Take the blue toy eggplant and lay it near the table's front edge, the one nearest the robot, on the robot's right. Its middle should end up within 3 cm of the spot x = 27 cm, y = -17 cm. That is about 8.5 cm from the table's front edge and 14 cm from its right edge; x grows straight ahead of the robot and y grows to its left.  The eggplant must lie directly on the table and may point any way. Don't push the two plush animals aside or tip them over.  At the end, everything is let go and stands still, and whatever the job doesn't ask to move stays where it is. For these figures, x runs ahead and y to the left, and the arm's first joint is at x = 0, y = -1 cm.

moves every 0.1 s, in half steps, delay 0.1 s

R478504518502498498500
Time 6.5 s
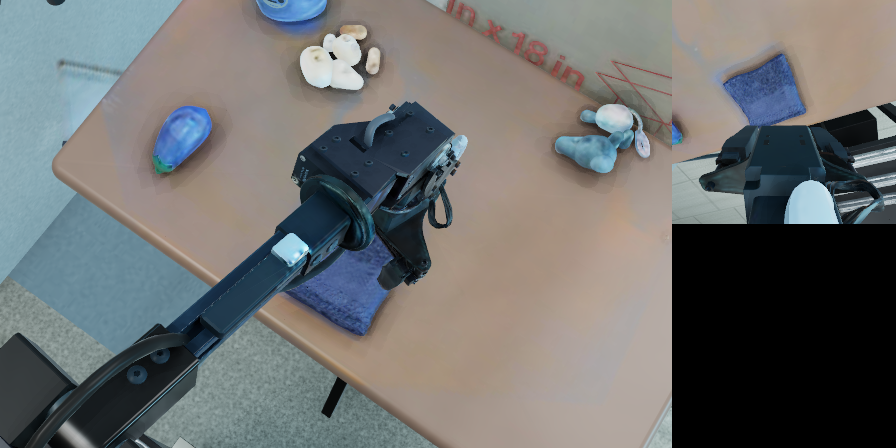C572 R505662297486599492442499582050

R460506538504498496500
R437510556504494496500
R425512570508492495500
R417516575506492495500
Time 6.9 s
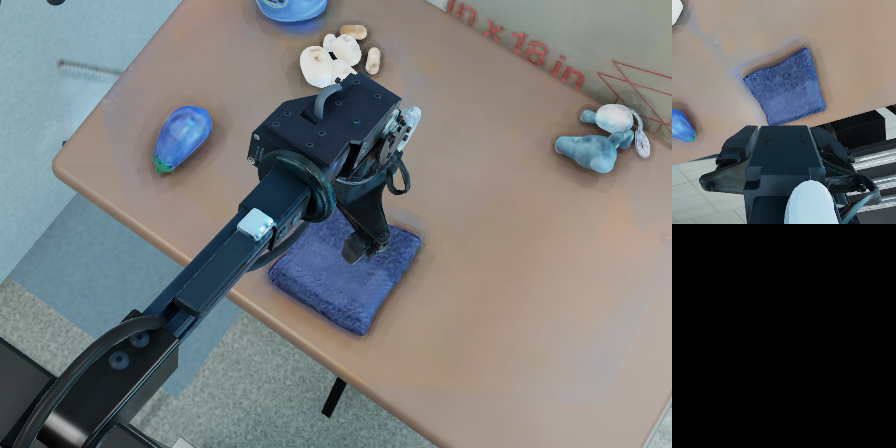C572 R497663305489599492441500580050

R411518575506492495500
R415524575504492496500
R421524570504492496500
R432522565506492495500
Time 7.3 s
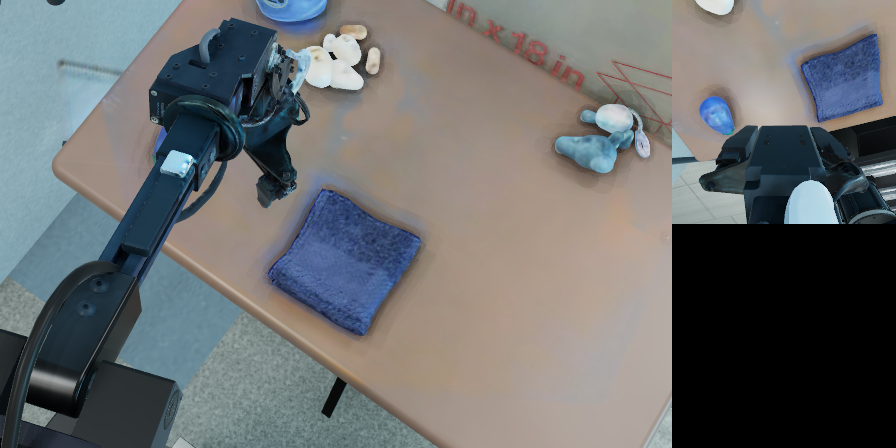C572 R480667317492599493437501577050

R437522558506492495500
R447524551506494495500
R452528547506494495500
R467532535506494495500
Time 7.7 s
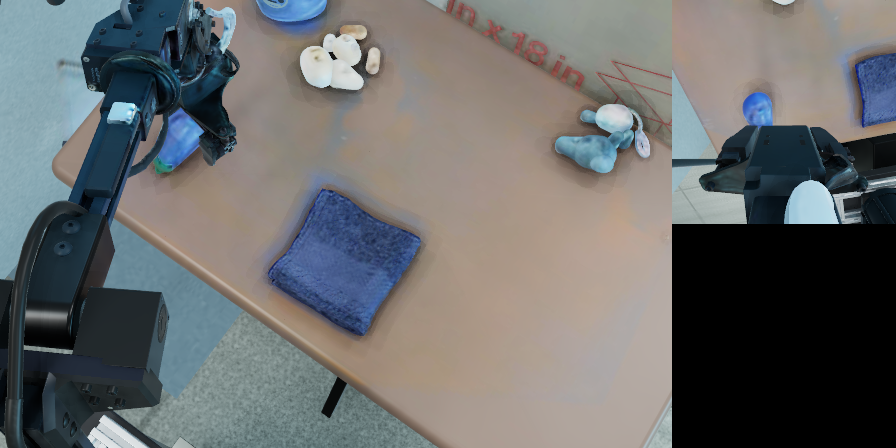C572 R468671327497600495432502573050

R476534526506496495500
R490520517
R499508508
R503502508
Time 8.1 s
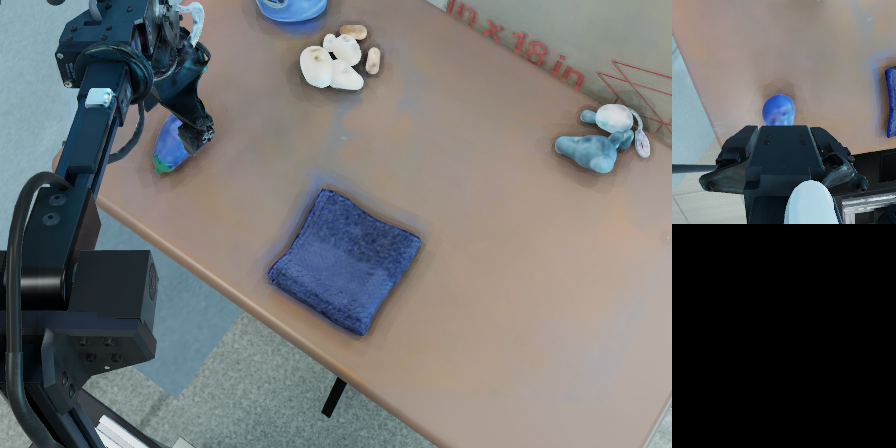C572 R464675331500600496429502570050

R503500508
R505500508
R505502508
R505502506
hold
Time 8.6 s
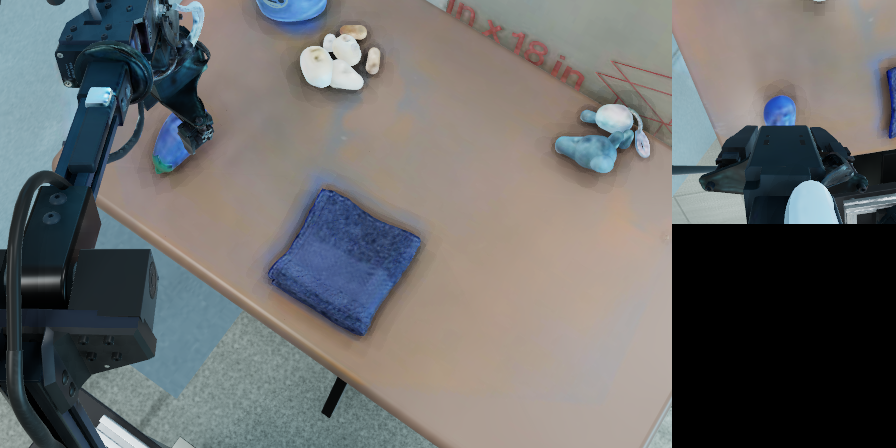C572 R464676331500600497430502571050

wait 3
R504520502
R510538501
R508546497
R504544496
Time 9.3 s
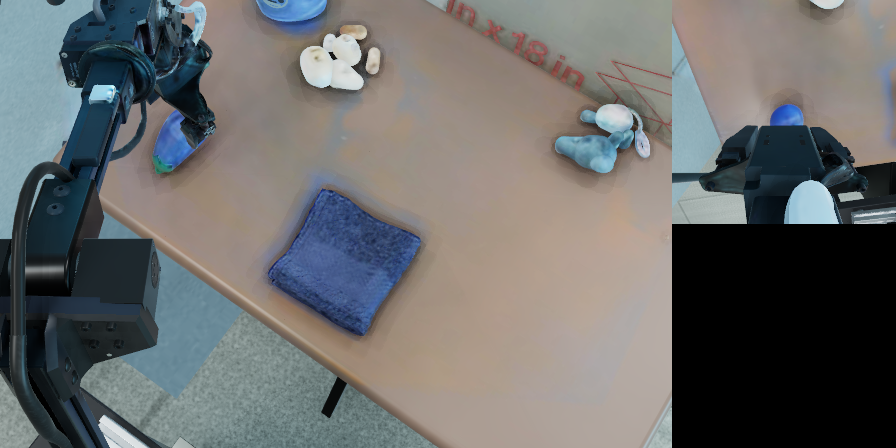C572 R464679334500600501430499571050

R503538494
R503530494
R503518494498498500471
R503508494498498500471
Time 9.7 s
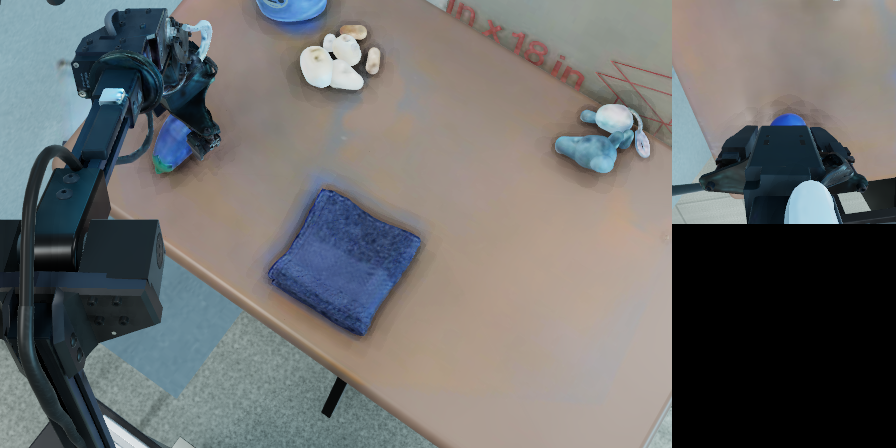C572 R464685334500600500430500571044

R503504494498500500484
R502502496498500500487
R504502496498500500488
R503504494498500500488
R502490496
R502476496
R507454491
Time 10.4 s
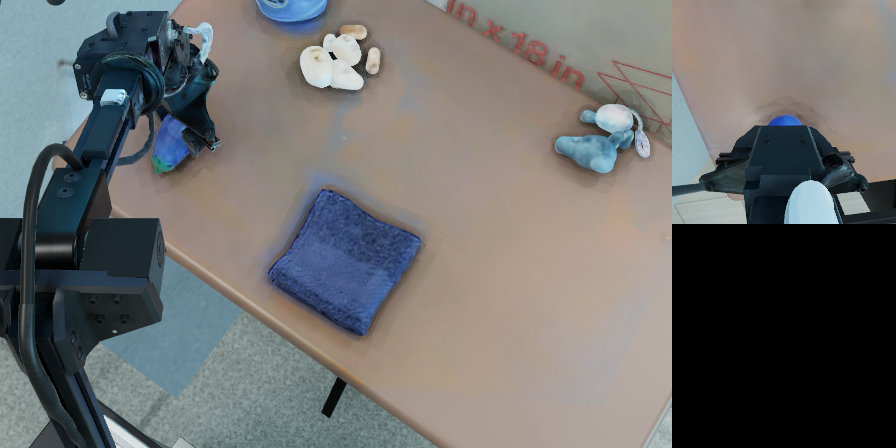C572 R464685334500600500430500571034

R511436489
R523428484
R532430477
R523452488
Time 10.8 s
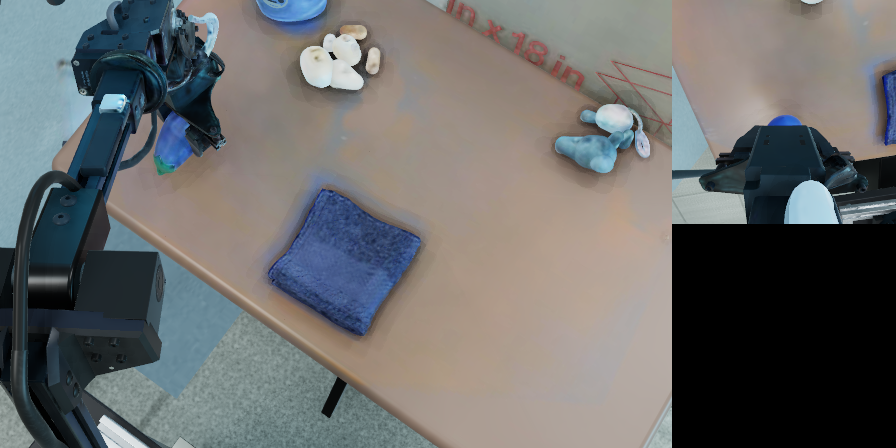C572 R467676330500600497429502571034

R508478497
R500492498
R498492498
R498492498
R498492498
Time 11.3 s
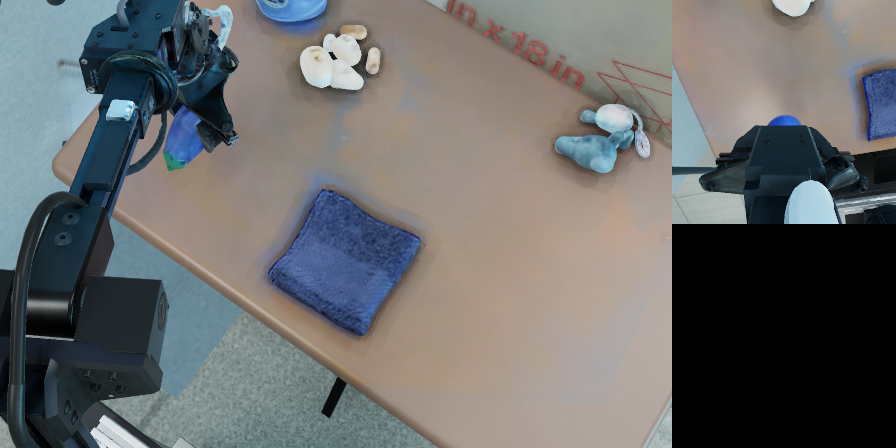C572 R469673329500600498430501571034

R498494500
R500496500
hold
hold
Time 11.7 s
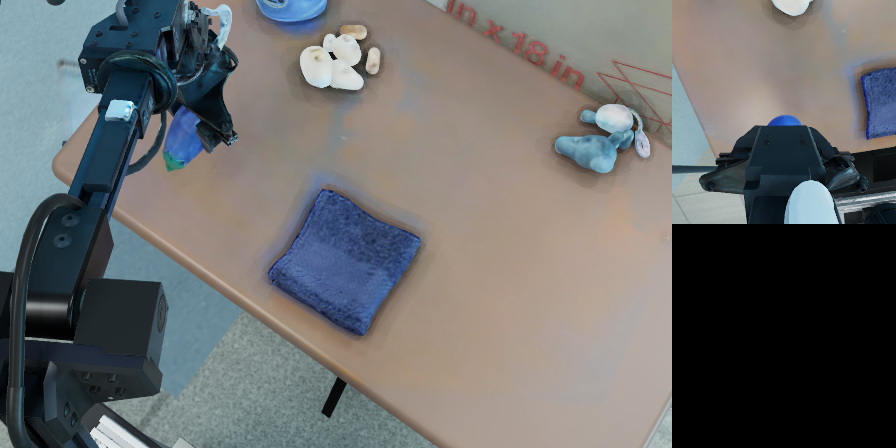C572 R469672329500600498430501571034

R524498482500514500490
R550498461498528500490
R579496442502536500490
R595500428500538500490
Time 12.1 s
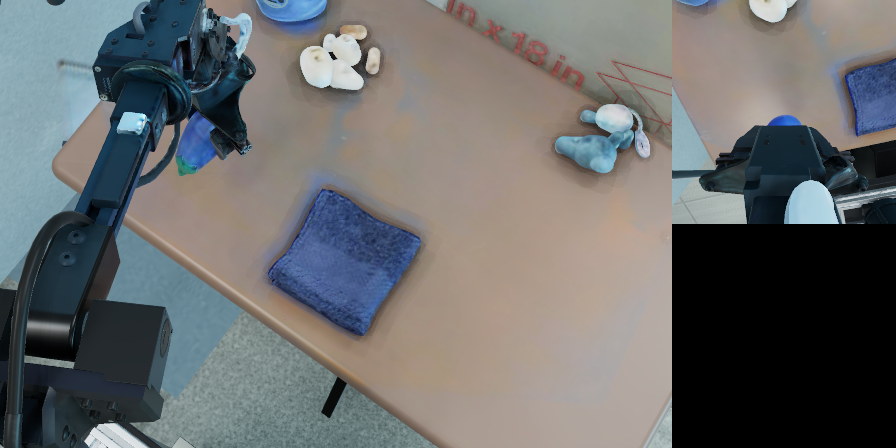C572 R475670324499600499437501578034

R603498423500540500490
R607498425504540500490
R607500423504540500490
R607500421502540500490
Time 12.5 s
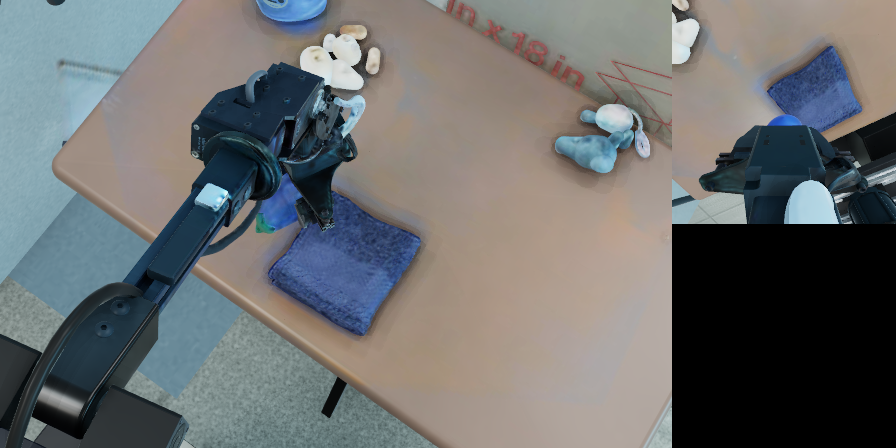C572 R494670310498600497458502591034

R607502421502540498490
R607504419502542498490
R603504420502540500490
R601506422502540500490
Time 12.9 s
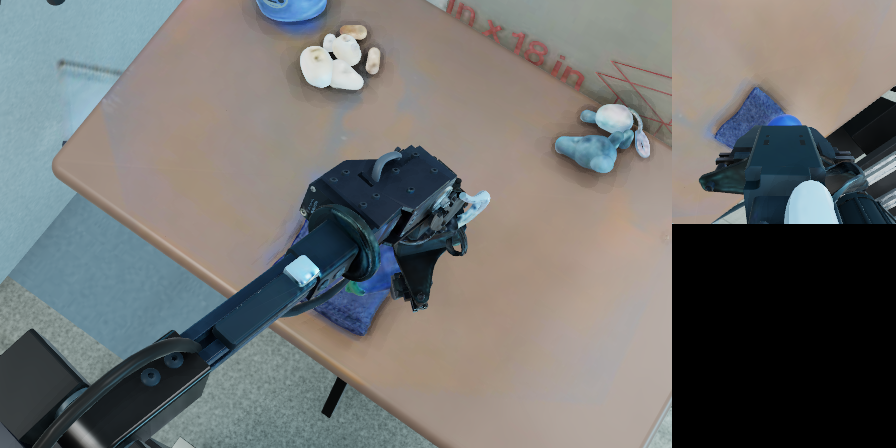C572 R514670294498600498482501598034

R590516431500540500490
R578526438500540500490
R556548452500538502490
R543562468500538500490
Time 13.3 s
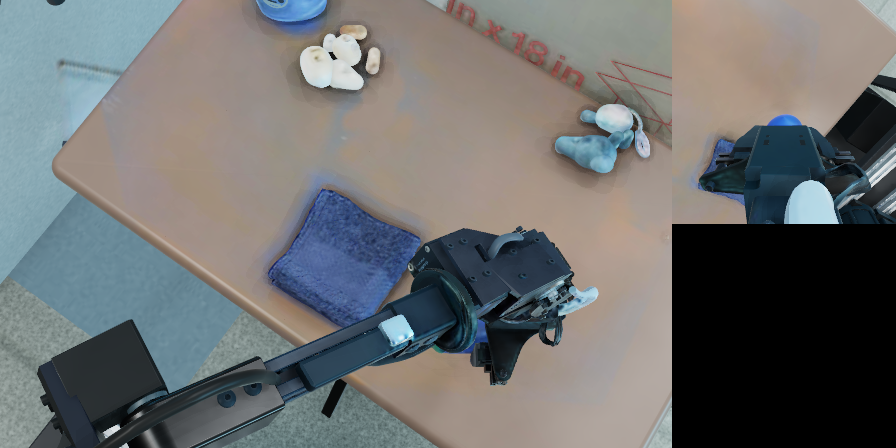C572 R530672282498600499506501600034

R524564482500538502490
R511562489500536502490
R505550493500520502490
R500542496500506502490
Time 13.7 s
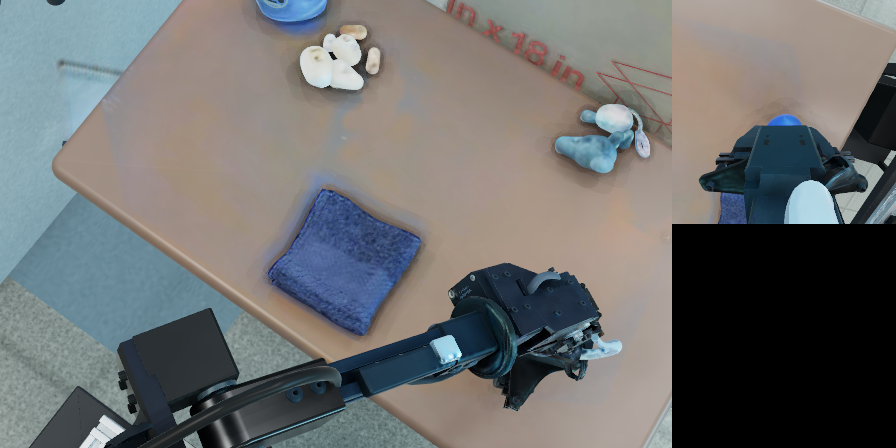C572 R536681279500600500529500596034

R500526498
R500516498
R500510498
R500510498
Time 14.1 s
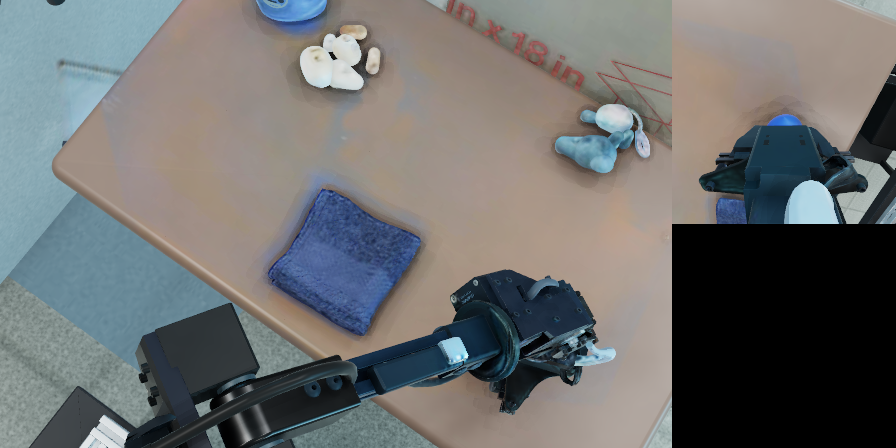C572 R536685279499600500530501595034

R500508498
R500508498
R500506498
hold
hold
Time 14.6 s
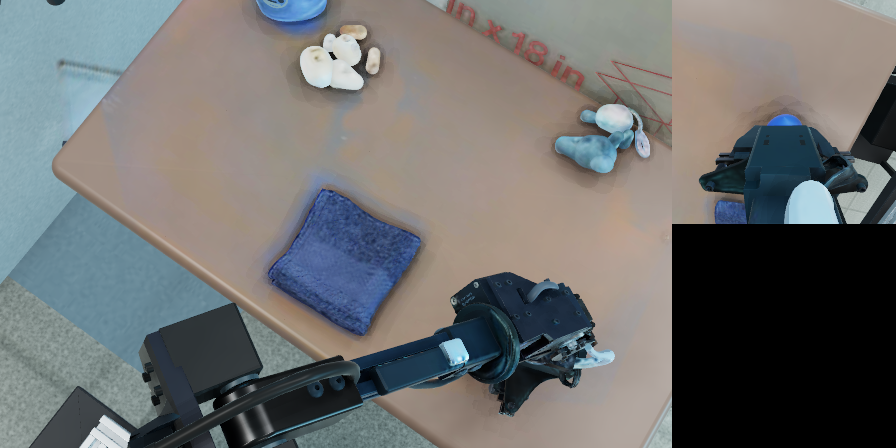C572 R536686278499600500530501595034

hold
hold
R500502500500502500518
R500500500500502500518
R500500500500500500511
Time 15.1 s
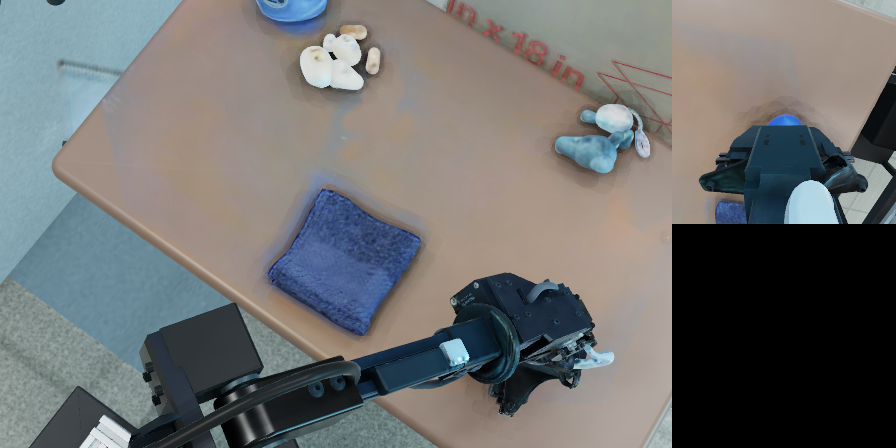C572 R536686278499600500531500595044

hold
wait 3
R500472500
R500442500
R500412500
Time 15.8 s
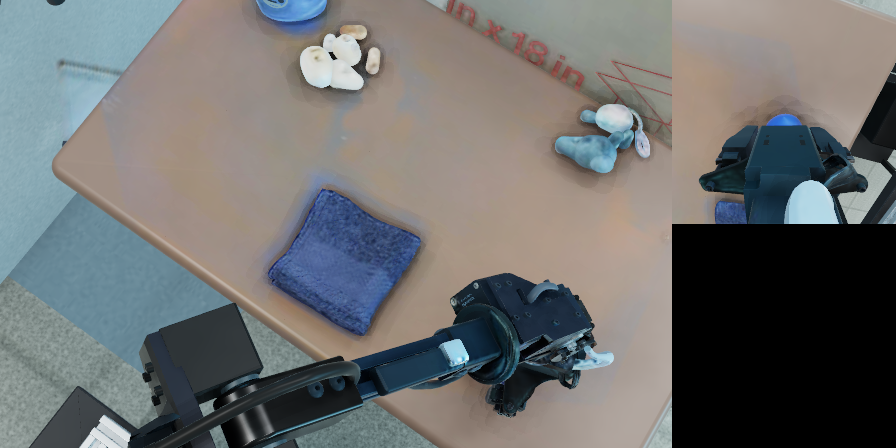C572 R535685278498600499531502595050

R502394502
R504430502
R502472502
R498492500
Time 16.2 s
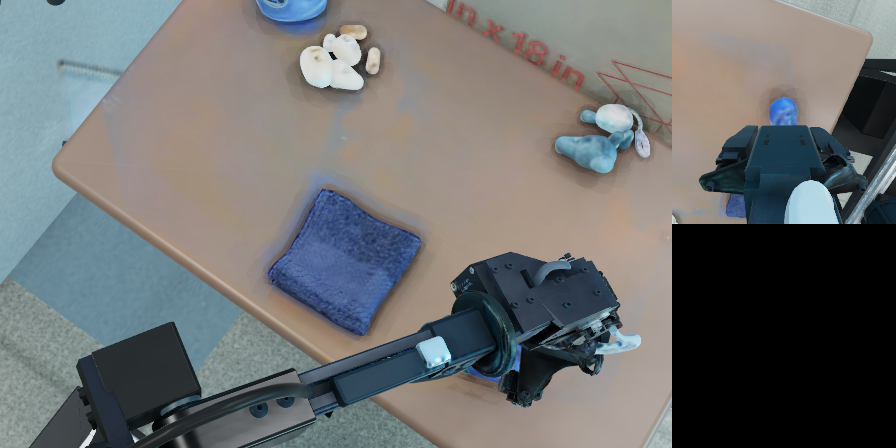C572 R536670278500600500531500595050

R498494500
R498494500
R498496500
hold
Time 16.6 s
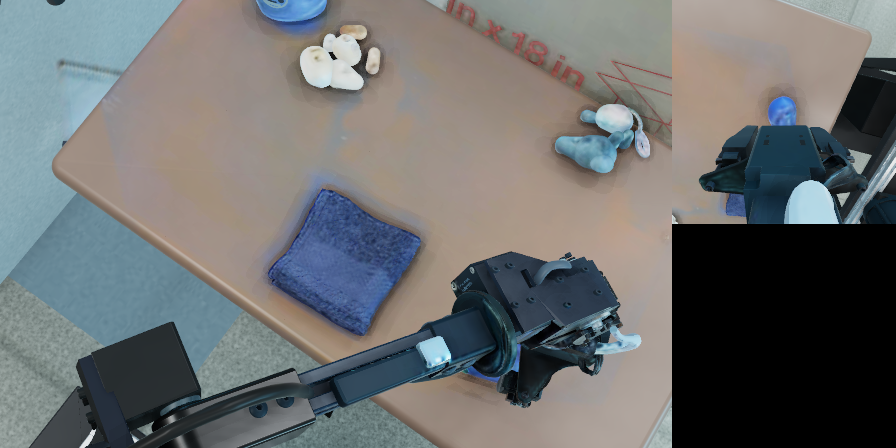C572 R536670278499600500532501595050

hold
hold
hold
hold
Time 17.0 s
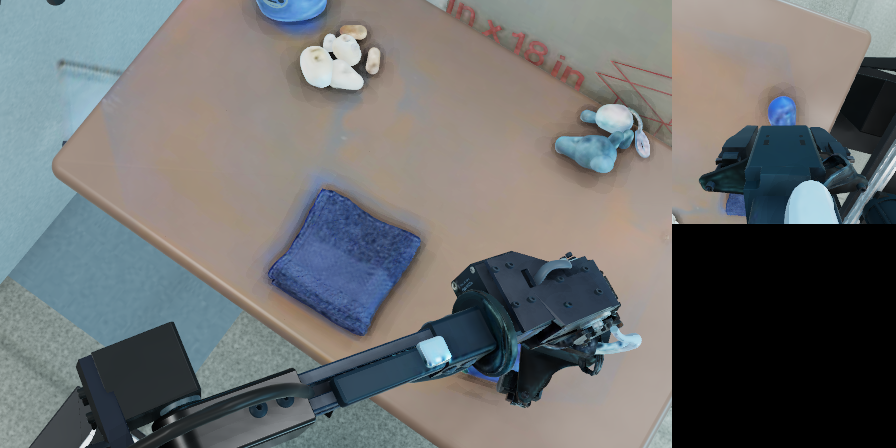C572 R536670278499600500532501595050

hold
hold
hold
hold
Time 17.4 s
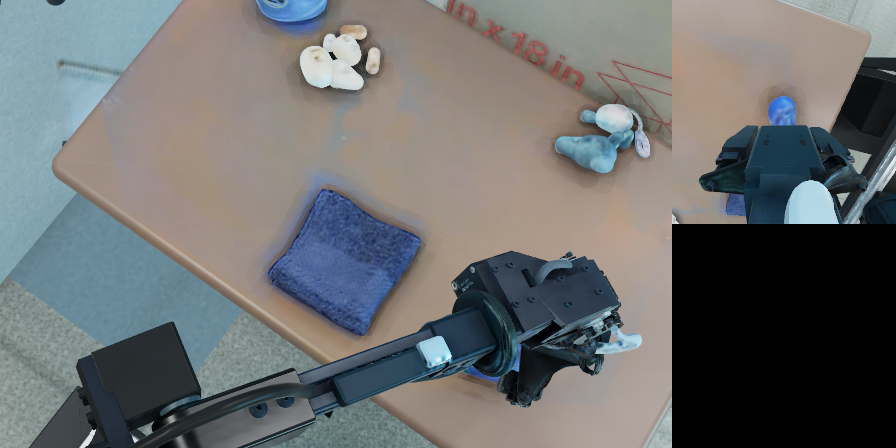C572 R536670278499600500532501595050

hold
hold
hold
hold
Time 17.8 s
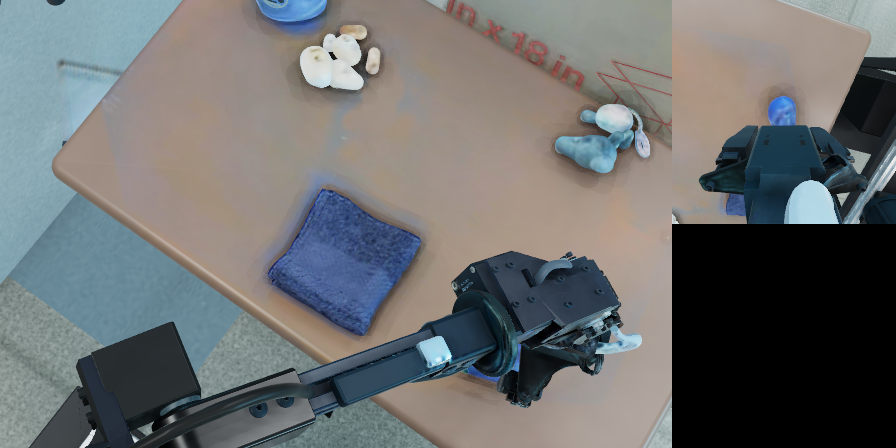C572 R536670278499600500532501595050

done
